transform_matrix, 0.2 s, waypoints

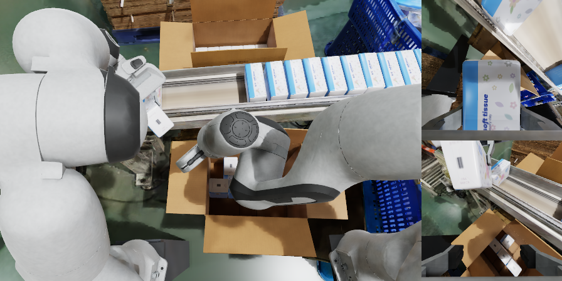R 307 109 173, 23 27 -93, 66 -75 -6, 77. L 431 273 160, -54 -52 -67, 61 -79 12, 48. Camera 49 80 906, 35 1 -94, -4 -100 -3
right matrix: 0.717 0.656 0.233 0.307 0.599 -0.752 0.274 0.109 0.355 -0.057 -0.933 0.173; gripper: 0.077
left matrix: 0.584 0.608 -0.538 0.431 0.341 -0.785 -0.517 0.273 -0.736 0.119 -0.666 0.160; gripper: 0.048

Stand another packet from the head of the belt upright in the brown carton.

right matrix: 0.666 0.707 0.237 0.313 0.646 -0.706 0.291 0.128 0.373 -0.040 -0.927 0.191; gripper: 0.078
left matrix: 0.474 0.677 -0.563 0.412 0.341 -0.731 -0.591 0.257 -0.811 0.088 -0.578 0.155; gripper: 0.045
